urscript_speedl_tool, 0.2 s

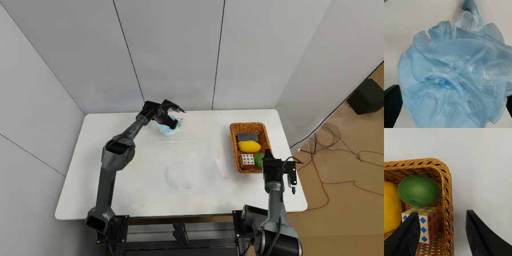R 335 855 333, 30 90 32, 2 32 -95, 44. L -143 924 632, 16 94 29, 88 0 -48, 99. Camera 1020, 0 84 54, 100 1 0

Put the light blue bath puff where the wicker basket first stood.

speedl(in_tool([0.000, 0.000, 0.000, 0.00, 0.00, 0.00]), a=5) # right
rq_move(143) # right
speedl(in_tool([0.033, 0.000, -0.157, 0.00, 0.15, 0.01]), a=5) # left
rq_move(0) # left
